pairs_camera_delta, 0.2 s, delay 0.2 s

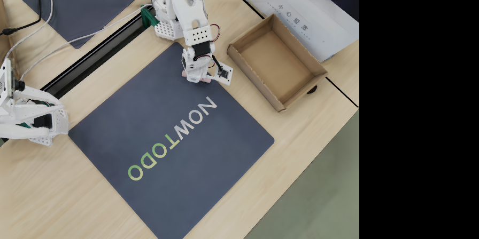R 41 -130 629, -4 16 99, -22 96 -16, 15. Camera 616, 5 -19 -98

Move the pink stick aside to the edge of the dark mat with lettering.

position x=+3 y=+5 z=+8 rotation rx=-1.1 ry=+0.3 rz=-0.2 grip=-15
